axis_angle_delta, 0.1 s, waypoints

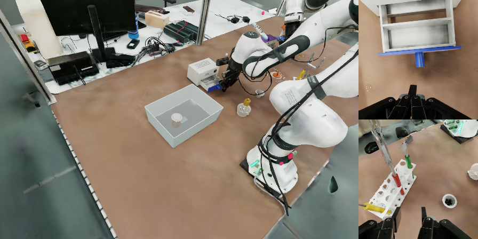R 293 -19 229, -52 32 -79, 52 85 0, 37. L 423 342 64, 14 0 -99, -15 -99 -3, 0. Camera -57 1133 788, 48 -45 -76, -62 -78 7

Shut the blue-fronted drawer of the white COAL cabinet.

right position: 0.0 0.0 0.0; rotation: -0.34 -0.43 -0.83 0.5; gripper: 3.7
left position: 0.6 -1.2 -1.0; rotation: -0.37 -0.64 0.68 5.2; gripper: 0.0
